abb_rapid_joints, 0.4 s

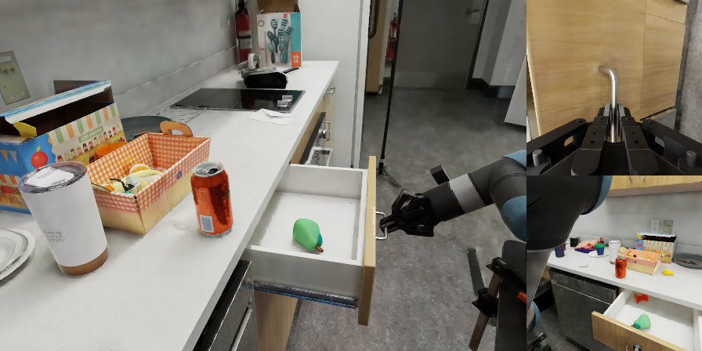R joints -250 -54 149 -188 -36 4, 424 -193 -108, 77 24 -59, -56 -17 -81, 7. Camera 291 492 381, 51 -72 -47, -83 -55 -5
MoveAbsJ [-250.2,-53.5,148.6,-188.1,-35.9,4.1], vmax, fine, tool0;
g_MoveTo 7.2;

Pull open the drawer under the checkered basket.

MoveAbsJ [-251.5,-54.3,149.2,-186.3,-36.0,2.3], vmax, fine, tool0;
g_MoveTo 0.0;
